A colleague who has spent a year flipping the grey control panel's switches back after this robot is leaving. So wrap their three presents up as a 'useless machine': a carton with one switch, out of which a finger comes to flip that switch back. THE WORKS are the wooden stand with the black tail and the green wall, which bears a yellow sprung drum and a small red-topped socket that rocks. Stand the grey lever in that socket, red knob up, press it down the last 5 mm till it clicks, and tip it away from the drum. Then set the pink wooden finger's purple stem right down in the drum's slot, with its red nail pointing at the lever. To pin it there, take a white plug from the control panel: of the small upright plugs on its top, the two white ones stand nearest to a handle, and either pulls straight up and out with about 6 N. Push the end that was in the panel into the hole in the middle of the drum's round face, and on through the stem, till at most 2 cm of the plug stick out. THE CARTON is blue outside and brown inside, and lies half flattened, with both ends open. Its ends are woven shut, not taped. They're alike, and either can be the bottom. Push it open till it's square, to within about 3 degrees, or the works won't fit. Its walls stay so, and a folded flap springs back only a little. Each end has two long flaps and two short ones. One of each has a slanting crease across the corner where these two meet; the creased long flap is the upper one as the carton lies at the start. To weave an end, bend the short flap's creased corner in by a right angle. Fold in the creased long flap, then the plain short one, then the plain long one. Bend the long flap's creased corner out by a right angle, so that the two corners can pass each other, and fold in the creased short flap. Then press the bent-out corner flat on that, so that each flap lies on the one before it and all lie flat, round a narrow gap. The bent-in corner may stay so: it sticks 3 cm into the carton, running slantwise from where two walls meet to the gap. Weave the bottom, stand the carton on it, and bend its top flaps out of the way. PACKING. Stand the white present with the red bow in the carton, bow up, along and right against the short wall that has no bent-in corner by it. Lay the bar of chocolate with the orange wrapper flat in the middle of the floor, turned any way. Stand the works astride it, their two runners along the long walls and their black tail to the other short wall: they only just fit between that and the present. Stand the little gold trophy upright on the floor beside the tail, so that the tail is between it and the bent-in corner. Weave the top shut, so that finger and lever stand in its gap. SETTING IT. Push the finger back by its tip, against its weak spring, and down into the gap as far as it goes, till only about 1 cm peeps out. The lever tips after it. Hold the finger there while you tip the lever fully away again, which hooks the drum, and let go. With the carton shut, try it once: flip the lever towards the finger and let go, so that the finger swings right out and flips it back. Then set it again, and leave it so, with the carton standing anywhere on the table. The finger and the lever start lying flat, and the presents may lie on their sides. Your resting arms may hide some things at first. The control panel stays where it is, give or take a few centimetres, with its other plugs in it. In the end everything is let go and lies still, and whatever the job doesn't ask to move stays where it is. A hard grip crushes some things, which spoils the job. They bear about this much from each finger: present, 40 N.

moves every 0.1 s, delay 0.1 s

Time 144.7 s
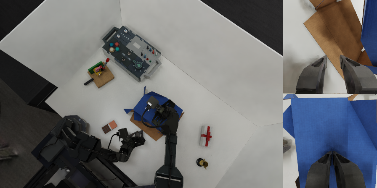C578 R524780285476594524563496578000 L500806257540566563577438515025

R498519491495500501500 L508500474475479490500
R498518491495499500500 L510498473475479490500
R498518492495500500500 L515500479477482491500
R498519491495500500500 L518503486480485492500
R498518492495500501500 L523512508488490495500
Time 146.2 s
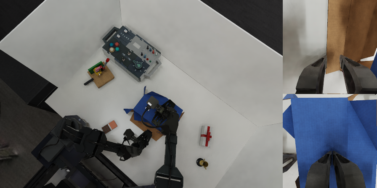C578 R524780285476594524563496578000 L512810254533583544551445566025

R498517492495500500500
R498518491495500500500
R498518491495499500500
R498518492495499500500
R498518492494500501500
R498517492495500500500
R498518492495500500500 L501503501
R498518492495499500500 L502505502500500499500
R498518491495499500500 L502505502
R498517492495500500500 L502504502
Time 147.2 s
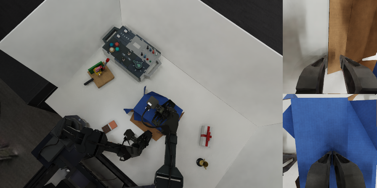C578 R524780285476594524563496578000 L512812253533583544552445565025

R498518492495500500500 L501504503
R498518492495499500500 L501503502
R498518492495499500500 L501503502
R498518492495500500500 L501503502
R498518492495500500500 L501503502
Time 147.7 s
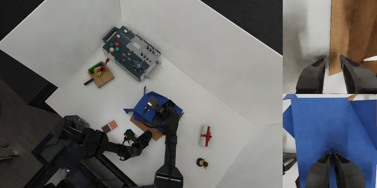C578 R524780285476594524563496578000 L512813253534583544552445565025

R498518492495499500500 L501503502
R498518492495499500500 L501504502
R498518492495500500500 L500500500500500500500
R498518491494500501500 L500500500
R498518492495499500500
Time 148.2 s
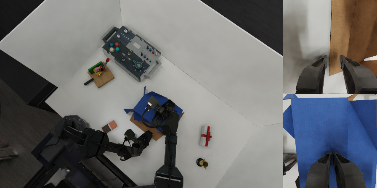C578 R524780285476594524563496578000 L513814253534583544552444565025

R498517492495500500500
R498517492495500500500 L501500502
R498518491495499500500 L502500504
R498518491495499500500 L502500505
R498518492495500500500 L503501505
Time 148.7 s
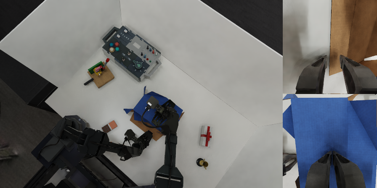C578 R524780285476594524563496578000 L513814253534583544552444565025

R498519492494500501500 L503500506
R498518492495499500500 L503501508
R498518491495499500500 L502501508
R498518492495500500500 L501501506
R498517492495500500500 L500501504
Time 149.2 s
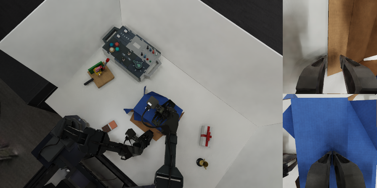C578 R524780285476594524563496578000 L514814254534583544552444565025

R498518492495500500500 L500501504
R498518492495499500500 L500501504
R498518492495499500500 L500501504
R498517492495500500500 L500501504
R498518491495500500500 L500501504
R498518492495499500500 L501500504
R498518491495499500500 L501500505
R498518492495500500500 L501498505
R498518492495500500500 L502496505
R498518491494499500500 L502493505
R498519491495499500500 L502491506
R498518491495499501500 L502487507
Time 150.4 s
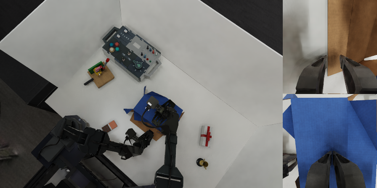C578 R524780285476594524563496578000 L514814254534583543554445564025

R498518492495500500500 L503482507
R499518491495500500500 L504480509
R499519491495500500500 L506478509500498498500
R498519491494500500500 L507478510500498497500
R498519492494499500500 L508478506
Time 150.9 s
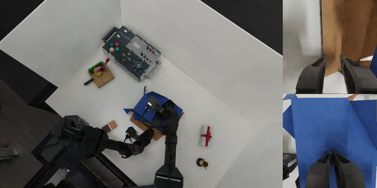C578 R524780285476594525563496578000 L515810257533584544553445564025

R498518491494500500500 L506483502
R499518491495500500500 L504488500
R498518491495500500500 L504490498
R498518492494499500500 L504490498
R498518492494500500500 L504490498
R498518491495500500500 L504490498
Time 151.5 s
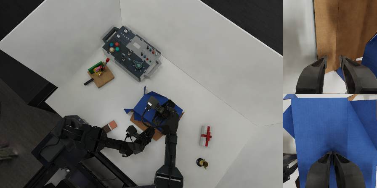C578 R524780285476594525563496578000 L516808258533583544553445565025

R498518491495500500500 L503493498
R498517492495500501500 L502496498
R498518492494500501500 L501498498
R497518492494499501500
R498518491495499500500
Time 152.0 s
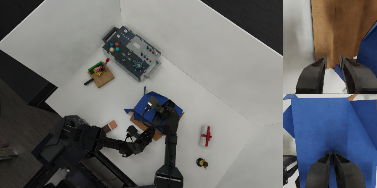C578 R524780285476594524563496578000 L516806258534583544551444565025

R498518491494500500500
R498518492495500500500 L494505491
R498518492495499500500 L488509484
R497518491495500500500 L487514483
R497518491495500500500 L488518487
R497517492495500500500 L491521496
R498518492495500500500 L492524500501500503500
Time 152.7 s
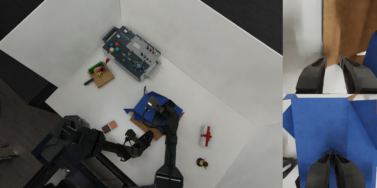C578 R524780285476594524563496578000 L515807253537582544550443565025

R498518491494500500500 L493521501500500503500
R498518491494500500500 L493518501500500503500
R498517492495500500500 L495514504
R498517492495500500500 L497511506
R498517491495500501500 L499509508
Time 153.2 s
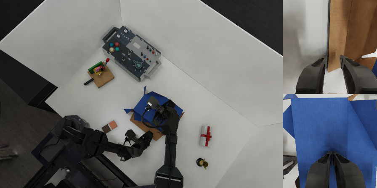C578 R524780285476594524563496578000 L514811252536583543551444565025

R498518492495499501500 L501508510
R497518491494499500500 L502508511
R498517492495500500500 L503508510
R498518492495500500500 L501508508
R498518492495500500500 L499508505
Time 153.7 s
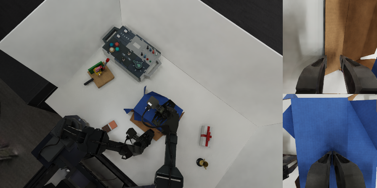C578 R524780285476594524563496578000 L516812255535583543551444565025

R498517492495499500500 L497508504
R498517492495499500500 L497507503
R497518491495500500500 L497507503
R497518491495500500500 L497507503
R497518492495499500500 L497507502
R498518492495500500500 L498505502
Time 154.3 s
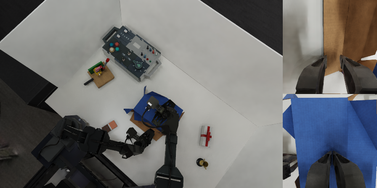C578 R524780285476594524563496578000 L516813255535583544552444565025

R498518492495500500500 L499502501
R498518492495500500500 L499502501
R497509492495500500500 L496496497
R495501492495500500500 L492489492
R491501486495499500500 L485488483500500501487
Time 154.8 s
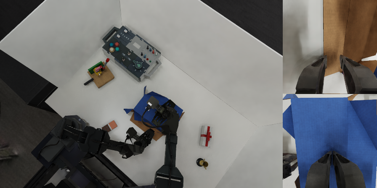C578 R525780284477594524563496577000 L515813256534583544552445565025

R486501484496499501500 L482487475500501500487
R484500484 L483488472500502499490
R486500489 L489490480
R487500490 L491491485500500498485
R489500491 L490491487500499499485
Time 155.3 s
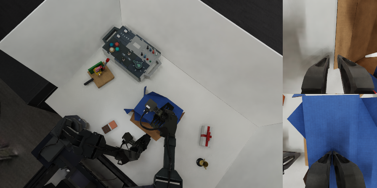C578 R522780279476595520563499578000 L510811248533583544553445564010

R489500491 L490491486500500499494
R489500492 L491492486
R489500493 L493493488
R490501493 L493493489
R490501493 L493493489
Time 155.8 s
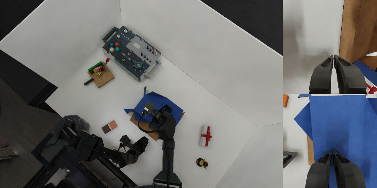C578 R520780277476595520563499578000 L506810245533583545553445564000

R490501493 L494493489
R491501494 L494493491
R492501496 L496494493
R494501497 L498494495
R494501498 L498494496
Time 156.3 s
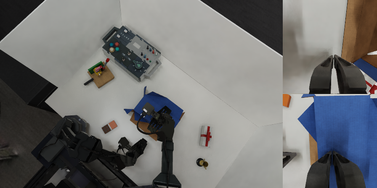C578 R519780275476595520563499578000 L505810242533583545553444564000

R494501497 L498494496
R494501497 L498494496
R494500498 L499496497
R497501499 L500497498
L499499499
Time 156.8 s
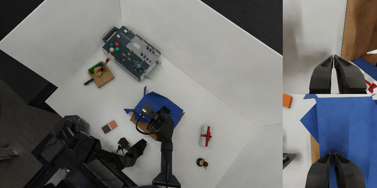C578 R517780275476595520562500578000 L504808241534583544552444565000

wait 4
R500503500
R501509500
R501510500
R501510500
R500510498
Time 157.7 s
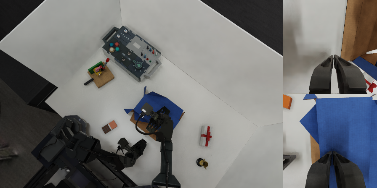C578 R517780275476595521563499577000 L504808241534583544552444565000

R501510498
R497509492
R493509486
R488508481
R485509479497498500500
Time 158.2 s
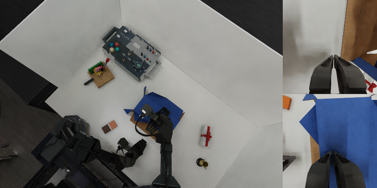C578 R517780274476594523564497577000 L504808241534583544552444565000

R483511478497499500500
R483513477496499500500
R482515476496499500500
R482517477496498500500
R482518476496498500500
